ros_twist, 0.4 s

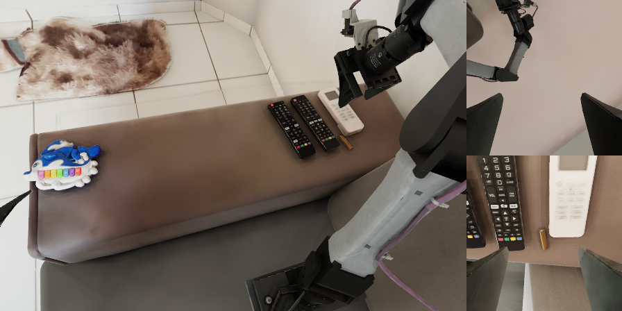R 344 -463 115, 24 2 -97, 12 -99 1, 76. L 279 207 181, 44 -89 -9, 80 35 48, 84. Camera 55 1 586, 38 -26 -89, -29 -95 16

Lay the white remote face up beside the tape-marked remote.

right_twist: {linear: {x: -0.009, y: 0.081, z: 0.089}, angular: {x: 0.04, y: -0.28, z: -0.01}}
right_gripper: {position: 0.076}
left_twist: {linear: {x: 0.000, y: 0.000, z: 0.000}, angular: {x: 0.00, y: 0.00, z: 0.00}}
left_gripper: {position: 0.084}
